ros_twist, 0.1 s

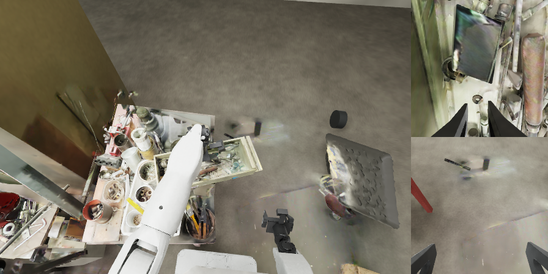R 368 -247 21, 81 -2 -59, 0 -100 4, 89. L 516 128 254, 2 0 -100, -95 -32 -1, 19. Base. Head 6 59. Camera 155 64 1059, 51 5 -86, 10 -100 -1

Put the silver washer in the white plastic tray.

right_twist: {linear: {x: 0.000, y: 0.000, z: 0.000}, angular: {x: 0.00, y: 0.00, z: 0.00}}
right_gripper: {position: 0.089}
left_twist: {linear: {x: -0.010, y: 0.000, z: -0.009}, angular: {x: 0.00, y: 0.00, z: 0.00}}
left_gripper: {position: 0.021}
cmd_vel: {linear: {x: 0.000, y: 0.000}, angular: {z: 0.00}}
head: {pan: 0.00, tilt: 0.00}
